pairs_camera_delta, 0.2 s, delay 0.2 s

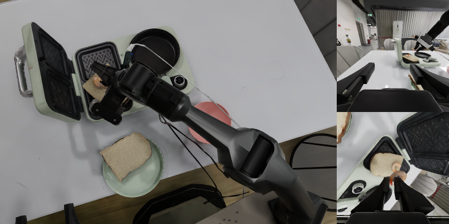R -145 -78 647, -41 -11 91, -76 -52 -40, 9. L -269 227 533, -25 -92 31, 97 -23 9, 84. Camera 763, 1 -27 -96

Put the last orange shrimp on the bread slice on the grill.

R: position x=+1 y=+6 z=+19 rotation rx=-0.5 ry=+0.8 rz=-0.2 grip=-2 | L: position x=+0 y=+0 z=+0
